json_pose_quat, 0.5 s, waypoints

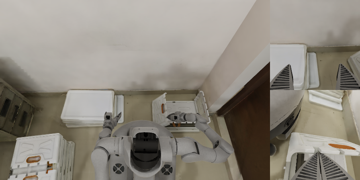R 401 -256 248, 33 46 -83, 92 4 39, 0. L 354 252 449, 79 -4 -61, -2 -100 3, 119. Camera -176 36 1725, 51 2 -86, 2 -100 -2
{"right": {"position": [0.401, -0.256, 0.248], "rotation": [0.029, -0.626, -0.722, -0.294], "gripper": 0.000}, "left": {"position": [0.354, 0.252, 0.449], "rotation": [0.018, 0.898, -0.003, 0.441], "gripper": 0.119}}

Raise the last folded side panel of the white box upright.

{"right": {"position": [0.412, -0.230, 0.264], "rotation": [0.028, -0.625, -0.720, -0.299]}}
